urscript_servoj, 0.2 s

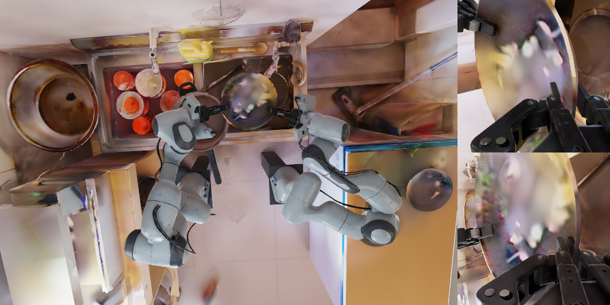R joints 62 -69 -68 -161 -27 146 -145, 410 -146 320, 29 71 -64, -12 -64 -76, 6. L joints -29 -22 19 -148 -63 132 20, 433 46 315, 15 -78 -61, -12 60 -79, 23. Camera 453 31 1525, -18 1 -98, -7 -100 0
servoj([1.0745, -1.2049, -1.1827, -2.8073, -0.4661, 2.5401, -2.5379]) # right
rq_move(237) # right
servoj([-0.5102, -0.3779, 0.3231, -2.5910, -1.0964, 2.2969, 0.3445]) # left
rq_move(189) # left

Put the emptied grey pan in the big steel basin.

servoj([1.0763, -1.2067, -1.1834, -2.8048, -0.4640, 2.5369, -2.5390]) # right
rq_move(254) # right
servoj([-0.5092, -0.3885, 0.3195, -2.6039, -1.1024, 2.3055, 0.3528]) # left
rq_move(255) # left
